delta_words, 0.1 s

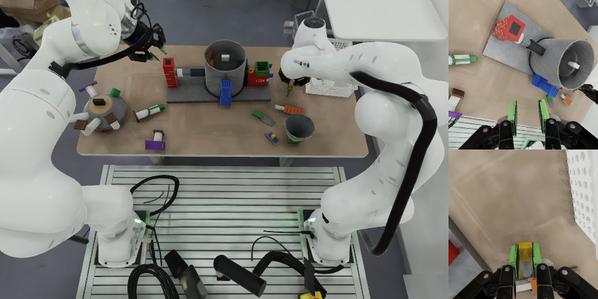R 310 965 763, 2 100 3, 94 -1 -33, 17. L -203 689 670, 35 90 27, 75 -44 50, 28. Camera 1009, 2 91 43, 100 -2 0

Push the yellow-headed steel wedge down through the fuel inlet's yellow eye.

R left 29 up 29 near 12 tipnear 4 tipleft 5 close 17 L right 51 up 4 near 22 tipaway 3 ccw 2 tipright 4
